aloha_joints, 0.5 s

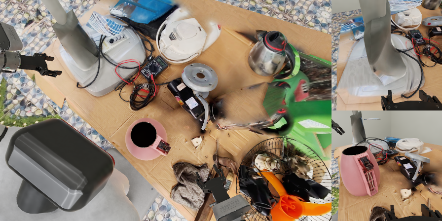R joints -12 106 -58 -71 -99 -95 75, 230 -286 120, 43 66 -61, 83 -55 -1, 64. L joints 11 -109 35 102 122 106 -118, 229 410 171, 50 -23 -83, -40 -92 2, 64. Camera 158 -155 960, 20 14 -97, 57 -83 0
[0.184, -1.907, 0.608, 1.782, 2.130, 1.857, -2.068, 1.00, -0.208, 1.845, -1.013, -1.234, -1.729, -1.651, 1.301, 1.00]

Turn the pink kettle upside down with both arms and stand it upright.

[0.184, -1.907, 0.608, 1.782, 2.130, 1.857, -2.068, 1.00, -0.009, 1.819, -1.171, -1.121, -1.806, -1.707, 1.186, 1.00]
